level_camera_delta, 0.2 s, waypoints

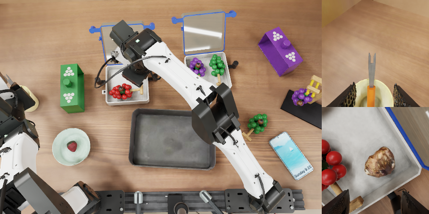R -78 827 373, -12 99 12, 54 -4 84, 49. L -449 742 289, -45 49 75, 85 -1 52, 41. Camera 902, -1 95 30, 100 1 0

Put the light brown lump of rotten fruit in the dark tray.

R499497501501500501501 L486528513503505503499
